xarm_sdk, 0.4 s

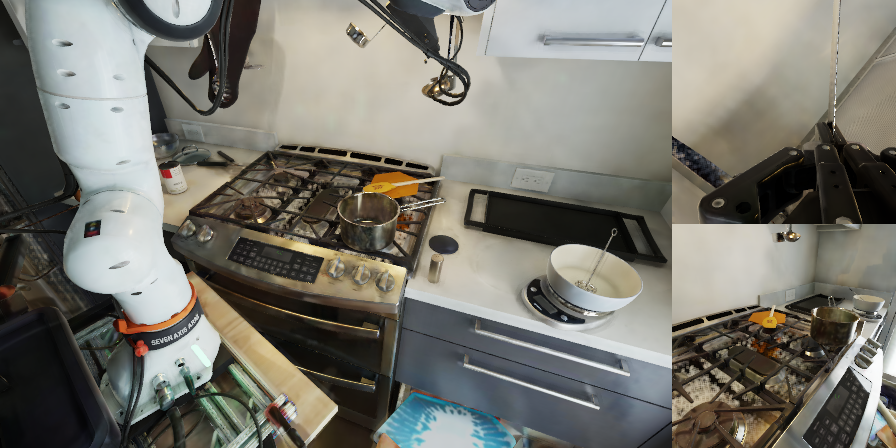R 766 -14 647, 68 73 0, -52 49 70, 3. Camera -65 -522 661, 57 56 -60, 68 -73 -3
arm.set_servo_cartesian([766.3, -14.3, 647.1, 89.9, 45.6, 136.8])
arm.set_gripper_position(25)

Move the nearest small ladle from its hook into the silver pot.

arm.set_servo_cartesian([757.9, -7.6, 645.3, 91.1, 45.0, 138.8])
arm.set_gripper_position(0)
